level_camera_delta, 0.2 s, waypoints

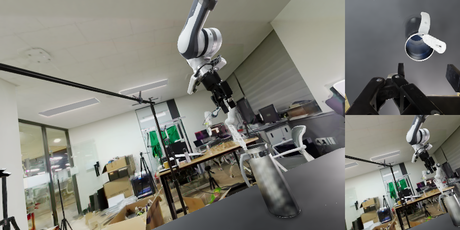R 267 -65 532, 13 99 -7, -1 7 100, 60. Camera 336, 7 -21 98, 95 32 0

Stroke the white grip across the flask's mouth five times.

R493507522500517501501
